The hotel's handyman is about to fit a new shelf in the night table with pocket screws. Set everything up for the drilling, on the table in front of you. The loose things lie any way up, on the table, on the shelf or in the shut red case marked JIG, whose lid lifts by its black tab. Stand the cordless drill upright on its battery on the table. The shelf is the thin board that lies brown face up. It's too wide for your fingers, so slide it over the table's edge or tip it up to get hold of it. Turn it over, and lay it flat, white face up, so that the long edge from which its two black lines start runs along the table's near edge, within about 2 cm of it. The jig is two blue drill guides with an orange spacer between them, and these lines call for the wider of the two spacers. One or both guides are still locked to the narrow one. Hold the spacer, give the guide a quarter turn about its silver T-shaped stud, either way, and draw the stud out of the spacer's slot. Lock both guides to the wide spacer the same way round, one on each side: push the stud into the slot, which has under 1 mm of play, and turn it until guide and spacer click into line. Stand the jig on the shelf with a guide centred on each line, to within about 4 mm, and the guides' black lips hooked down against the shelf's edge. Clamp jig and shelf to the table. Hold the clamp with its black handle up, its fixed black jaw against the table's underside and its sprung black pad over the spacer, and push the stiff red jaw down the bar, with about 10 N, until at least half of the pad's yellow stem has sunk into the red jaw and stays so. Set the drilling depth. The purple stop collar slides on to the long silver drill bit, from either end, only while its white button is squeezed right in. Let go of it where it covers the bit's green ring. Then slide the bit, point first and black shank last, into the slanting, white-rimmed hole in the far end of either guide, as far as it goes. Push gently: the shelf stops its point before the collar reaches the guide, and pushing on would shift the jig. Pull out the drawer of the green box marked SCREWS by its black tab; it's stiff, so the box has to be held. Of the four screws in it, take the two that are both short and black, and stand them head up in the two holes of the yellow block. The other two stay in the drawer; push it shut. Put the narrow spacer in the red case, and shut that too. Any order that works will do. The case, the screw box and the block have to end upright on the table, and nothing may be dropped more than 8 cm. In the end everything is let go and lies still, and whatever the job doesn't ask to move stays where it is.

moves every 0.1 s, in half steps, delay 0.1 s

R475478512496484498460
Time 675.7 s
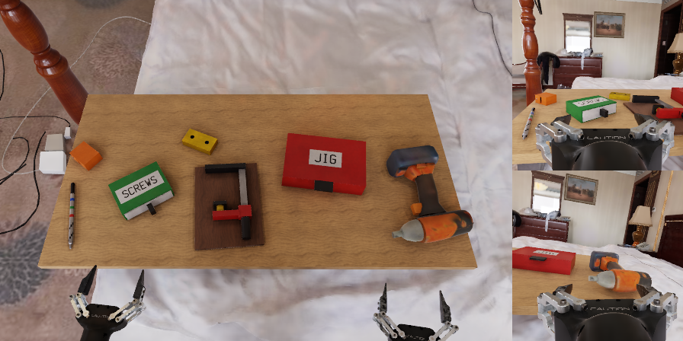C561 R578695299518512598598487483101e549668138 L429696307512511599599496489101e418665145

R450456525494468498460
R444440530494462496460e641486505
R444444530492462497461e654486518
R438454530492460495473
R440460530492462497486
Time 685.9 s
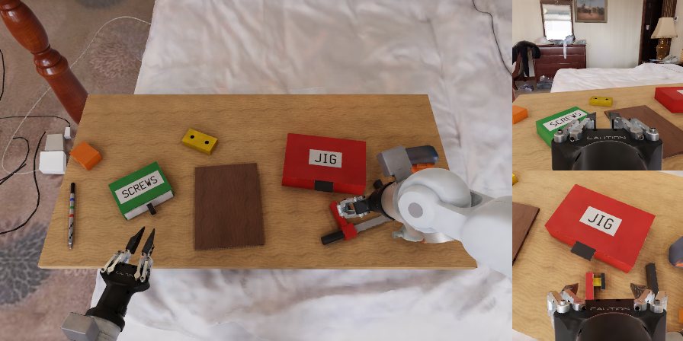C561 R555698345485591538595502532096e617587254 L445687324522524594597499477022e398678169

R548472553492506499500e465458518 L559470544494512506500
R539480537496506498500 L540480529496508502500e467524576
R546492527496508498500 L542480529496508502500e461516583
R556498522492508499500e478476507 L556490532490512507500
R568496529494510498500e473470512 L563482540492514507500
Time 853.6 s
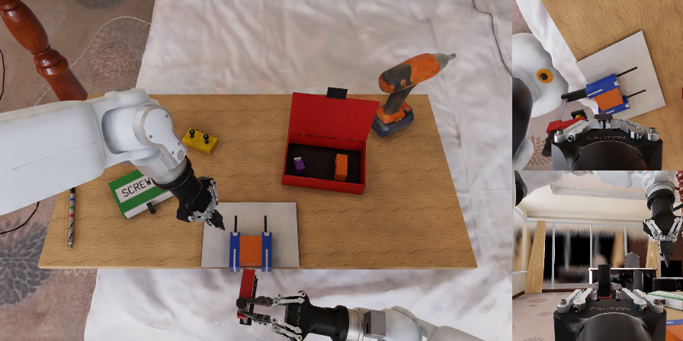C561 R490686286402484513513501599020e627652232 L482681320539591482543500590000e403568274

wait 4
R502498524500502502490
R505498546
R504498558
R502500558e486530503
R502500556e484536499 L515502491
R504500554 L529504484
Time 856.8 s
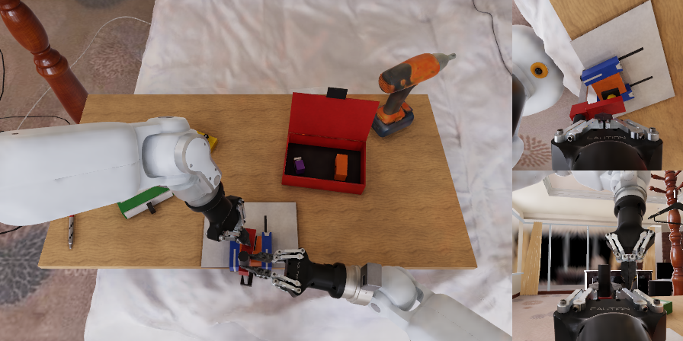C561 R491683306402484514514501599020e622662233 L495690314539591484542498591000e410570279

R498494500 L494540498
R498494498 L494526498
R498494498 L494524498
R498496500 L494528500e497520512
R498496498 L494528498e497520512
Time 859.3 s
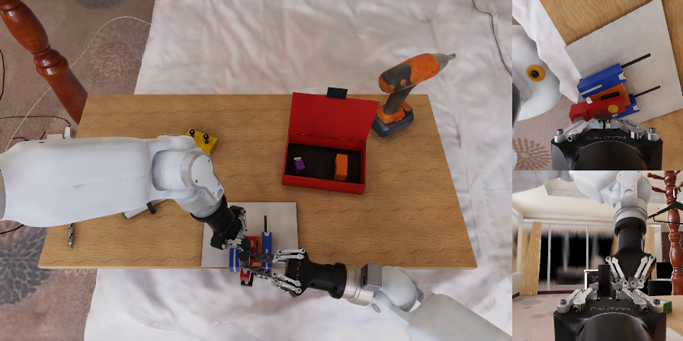C561 R491682306402483514514501599020e622662232 L494700314538591483543499590000e410575283

L448454532
L472468526
R500502502500502500524e497510490 L489490513
R500502502500502500524e497510490 L496500500
R500504502498502500519 L496500500
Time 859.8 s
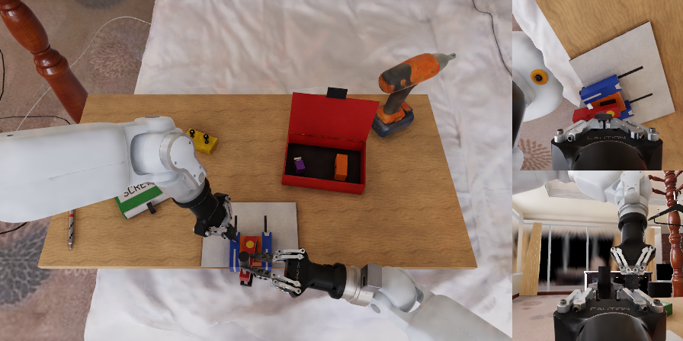C561 R490680306403482514514500599037e621663232 L488694318538591483542499591000e407573280

R504514504498502496505
R504512504
R504508502
R502506502
R532508498 L480494507500488500530
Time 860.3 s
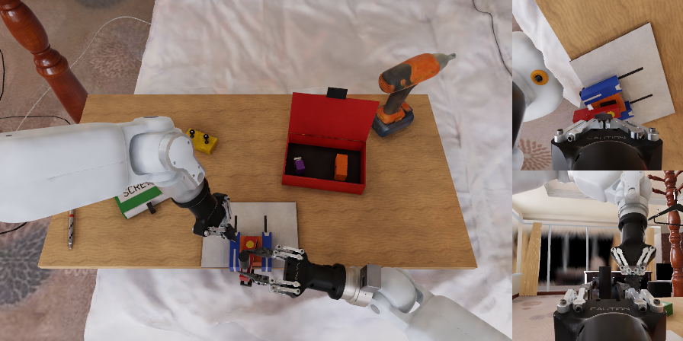C561 R490682306403483514514501599042e622662231 L487694318538591483542499591000e405573279

R560512494 L461490515498476500530
R562514496 L459488515498476500524
R547492515495496486514e515476485 L455488515500472500507
R540472531492490474514e518462501 L445486518500466500500
R531450548496488470510 L439490518498462500500
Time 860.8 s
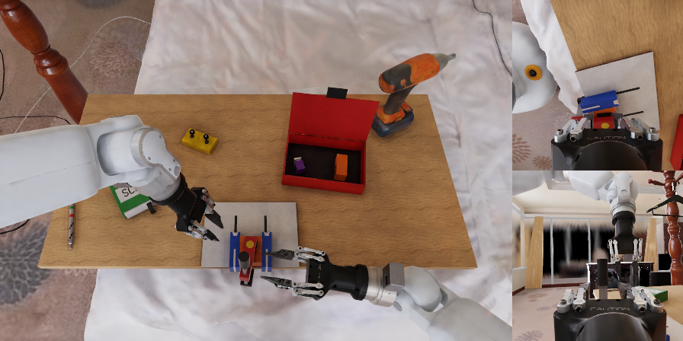C561 R503682307401493511511504599054e625656229 L476691323541591492519500598030e397573272

R519452547496486466500 L439492520498462502500e447512459
R515456549496488466500 L439494520498464502500e449514461
R517468551496488464500 L443494520498464500500
R516476553496488466500 L441498520498462500500
R514476555496490466500 L439500520500462500500
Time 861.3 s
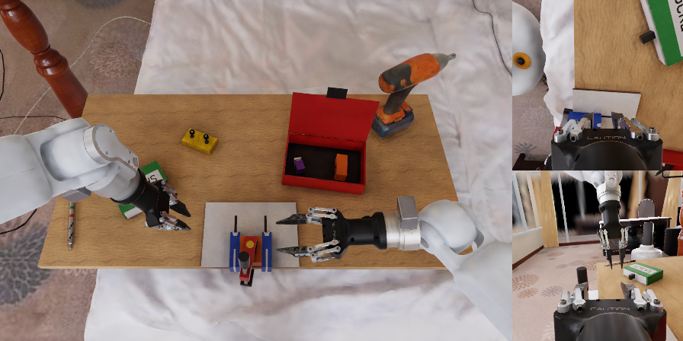C561 R508675319403526498500509600056e625648240 L460689329540592505484501599030e385575262

R516486555496492464500 L439500520500462502500
R514488557496492464500 L439500518498464502500
R516494559496492464500e464468585 L441502518498464500500
R516494561496492464500 L439504520498462500500
R518500563498492464500 L439504520498462500500e492494476
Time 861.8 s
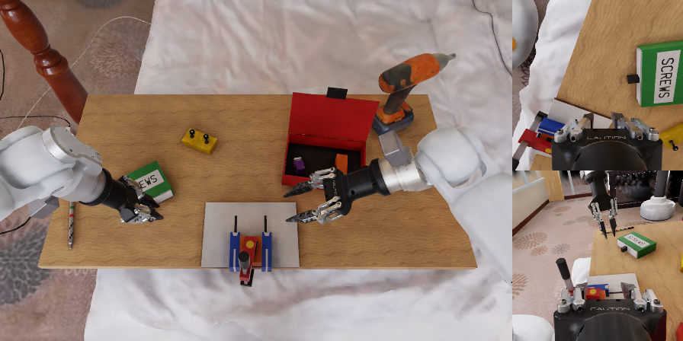C561 R512674332418557488496515599056e617639260 L443690334535592518451502587030e377577253

R516502565500494464500 L439504520500464502500e501482480
R519510569502494464500e449422574 L433508521498464504500
R521514569504494464500e445416570 L437508518498464502500
R517512543502498476500 L463504513500478500500e516476497
R515514541505496480500 L467504512500480500500e528464504
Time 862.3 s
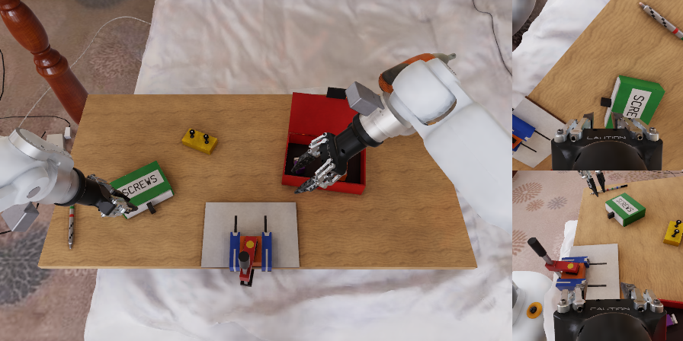C561 R517677347439578485496515599056e605624277 L430691339528592526427503569030e376576249

R522528555506494472500 L449506515498472504500
R509516545505494478500e452446537 L457508513498478504500
R511520545507494480500e454446531 L463506513498480502500e518480505
R526536556510494473500 L457508515498474500500e520478507
R517534549508494477500 L453506513500476504500
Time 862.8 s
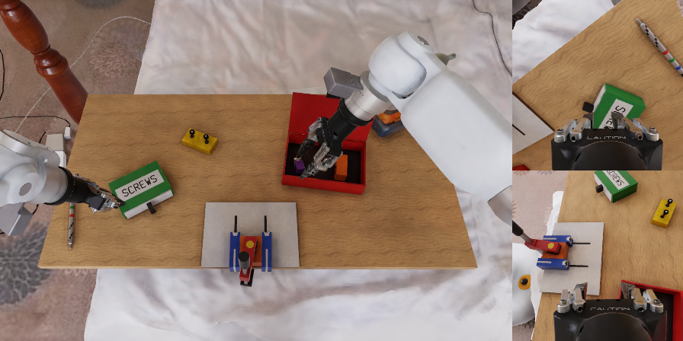C561 R521684360459590488493510599056e593615286 L419693342521593530414502551030e380572250

R515536545509492481500 L459506513500478502500
R519544549511490479500e446482526 L461506515500476500500
R517550551509490479500e438484526 L455510515498474502500e513492511
R512530531505496486500 L474510506498486502500e517488513
R512534529505496490500 L472508508498488502500
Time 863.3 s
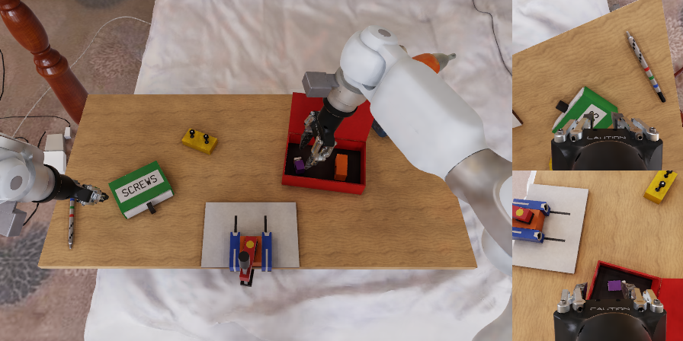C561 R525694370474596492487505599056e580613292 L410694346513593534406501534030e381570250

R517550537507492485500 L465510510498480502500
R513562539507490483500 L455512513498476502500
R508540526505494490500e463504513 L474508508498484502500
R505514510e486492503 L463512511500478502500
R506500504 L447518516498468502500
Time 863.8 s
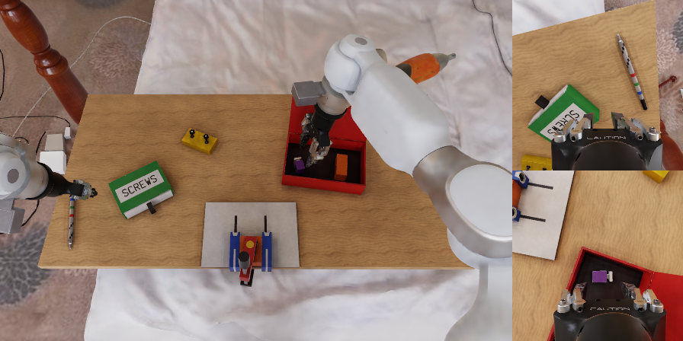C561 R528703378484599496482501598056e572615295 L402696348506593535401501515030e382571253

L439524518498466502500
L449522517498472502500
L461518513498478502500
L479508509500488502500e492514505
L484506507500492500500e490514501
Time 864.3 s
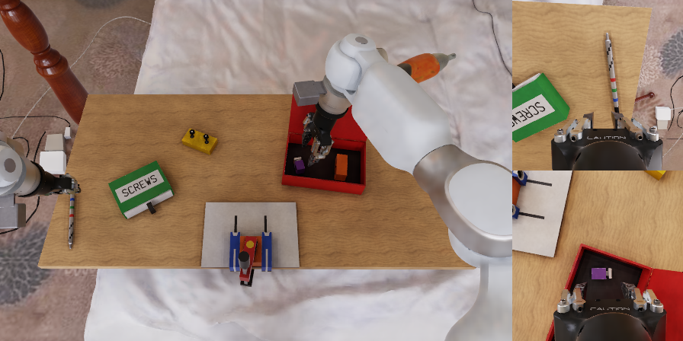C561 R528703378484599496482501598056e571614295 L390701352496594534400499492030e382573257

Re494484500 L484510507500490500500
Re494482500 L480512505500488500500
R506500502 L486508505500490500500
L486506507498492500500
L488506505498492500500
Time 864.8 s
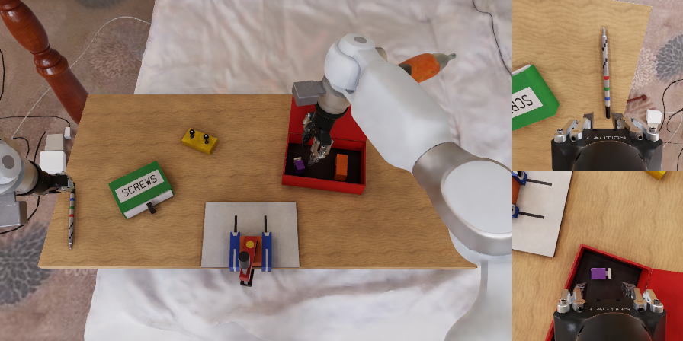C561 R528703378484599496481501598056e571613295 L386703353494594534401500483030e381576258

L486506505500492502500e492514503
L488506507500494502500e490514501
L494506504
hold
hold
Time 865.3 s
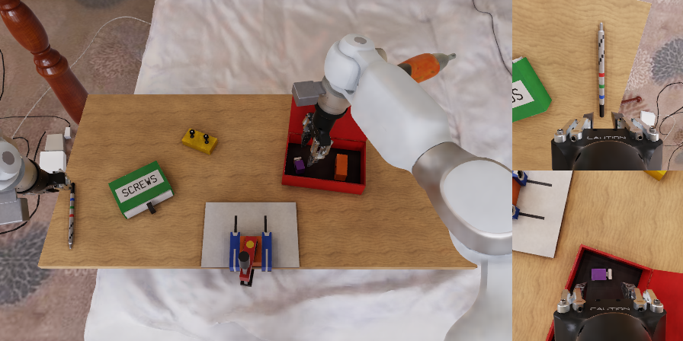C561 R528703378484599496481501598056e571613295 L383704354491594534402499479030e380578259

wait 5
R494516496 L500520502
R487534493 L498540504
R483546485500498498500 L498550502
R483548485 L498546504
R489534489 L498532506
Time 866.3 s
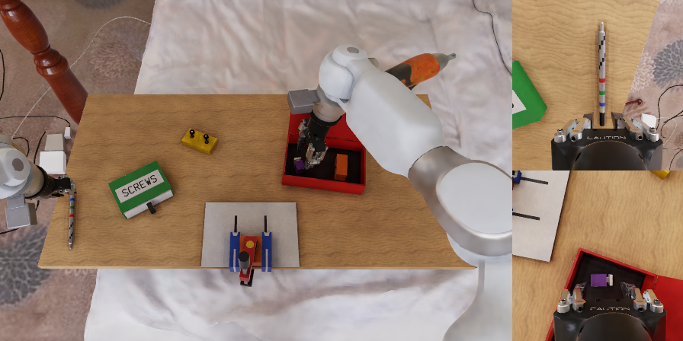C561 R524710377484599497481500598056e570615296 L383713355492594533402499479030e380581262

R498522494 L498520506
R500510498498500498460 L498506506500500500470
R500506498500500498460 L500502502500500500470
R502504498500500500470 L498502498500500500482
R504504498500500500485 L500500500500500500492
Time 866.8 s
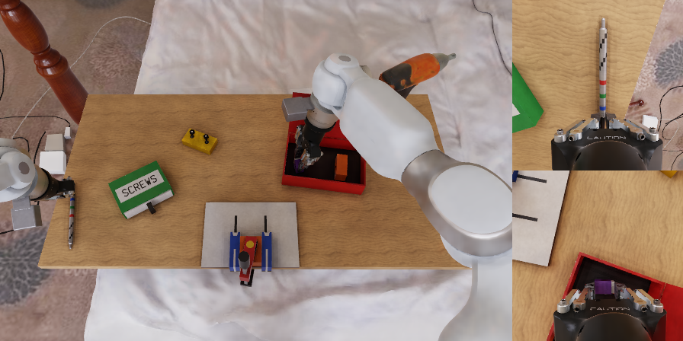C561 R523713376484599497480500598030e569616296 L383715356492594533402499479010e381583264

R504502498500500500485 L500500500500500500492
R504502498498500500485 L500500500500500500492
R504464498 L502460500
R502426500 L504420502502502500492
R493400486502508504490 L544408521513504489492e480474447
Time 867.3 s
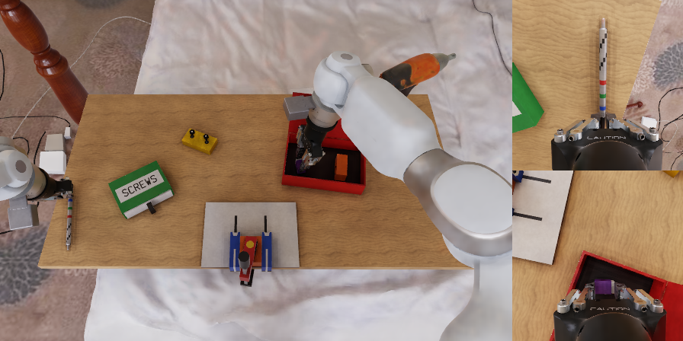C561 R524707375485599495480502598030e572613295 L383708355492594533402499479010e380582261

R486402465503516508490 L576424527521506479492
R483426451499518512490 L579448519519508479492
R479444449497518512490 L569456519517506483492
R481454449497518512490 L567462520515506483492
R484468467499510508490 L545474513509504489492
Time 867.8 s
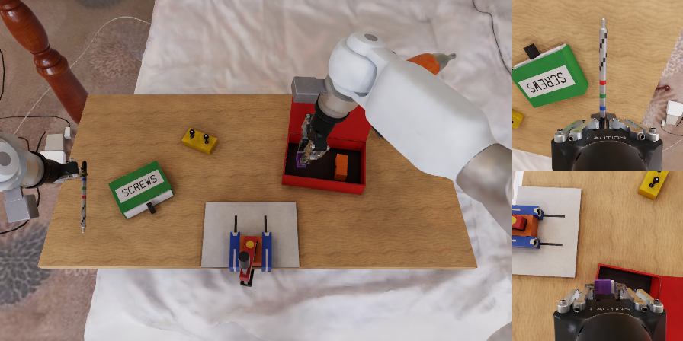C561 R521689365476597498499502600030e585602288 L401695361509588547403518485010e375580252

R486474473499508510490e525472480 L543472513511504489492
R482472469497514516490e530472476 L557464518515504485492
R492468466495516514490 L565460518517506483492
R494480476497510508490 L545472511511504489492
R487480479497508510490 L543474511509504489492
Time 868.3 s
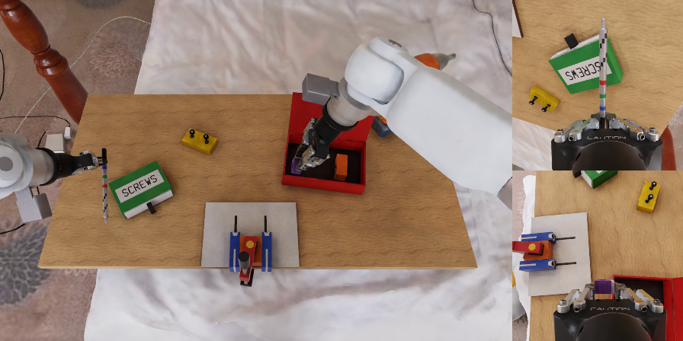C561 R519683358466594498509505599030e594598282 L412688364520581555405530491010e372582248

R482474477495512516490 L557464518513506485492
R484474475493516518490e530486474 L565460520517506483492
R489484481495510512490e515478481 L543474511511504489492e485520493
R495488484497508508490 L543478509509504489492e488522495
R489484483495512514490 L555468516513504485492
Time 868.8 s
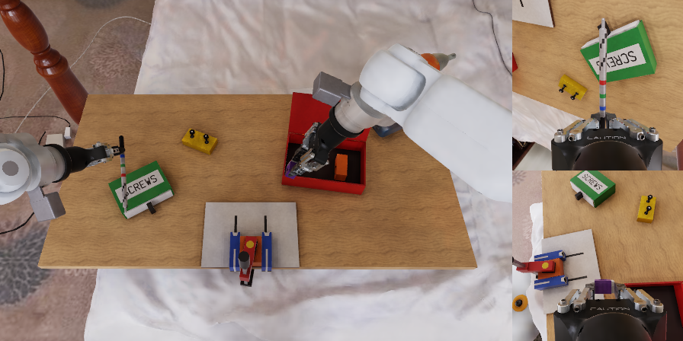C561 R515679354454589498519512597030e600597278 L425680368531571563409541498010e370585247

R487480479495514518490 L567462518515506483492
R489486485497510512490e515482481 L545476509509504489492
R489490485495510512490e509476483 L543476509509504489492
R489488485495512514490 L555468516513504485492
R489488483495514516490 L565464516515506483492
